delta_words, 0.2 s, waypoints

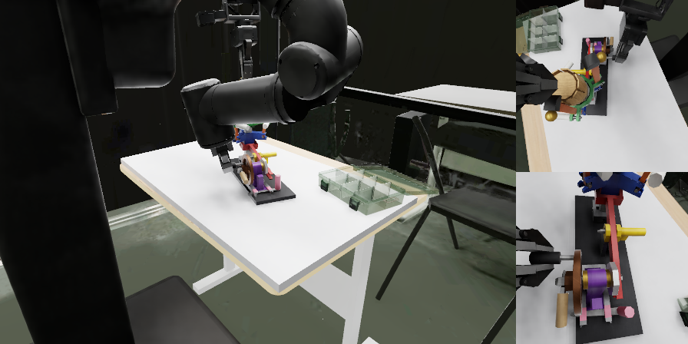R -86 328 811, 13 89 43, 31 38 -87, 17. L -33 111 980, 7 98 -16, -35 18 92, 0. Camera 402, 0 40 92, 100 0 0

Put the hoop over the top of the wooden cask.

R left 1 close 17 L left 1 down 17 tipnear 1
